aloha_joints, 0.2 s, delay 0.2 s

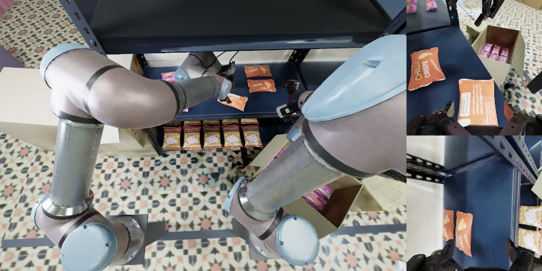R joints 48 -75 136 -184 -61 -126, 554 -414 103, 68 5 -73, -73 -4 -68, 87. L joints 55 -43 80 -137 -127 -105, 608 -193 49, -22 -57 -79, -92 38 -2, 88. Camera 65 -19 747, 43 -2 -90, -3 -100 1
[0.952, -0.759, 1.390, -2.395, -2.213, -1.840, 1.00, 0.841, -1.315, 2.378, -3.211, -1.068, -2.194, 1.00]

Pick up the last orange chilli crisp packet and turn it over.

[0.919, -0.696, 1.381, -2.474, -2.205, -1.882, 1.00, 0.841, -1.315, 2.378, -3.211, -1.068, -2.194, 1.00]
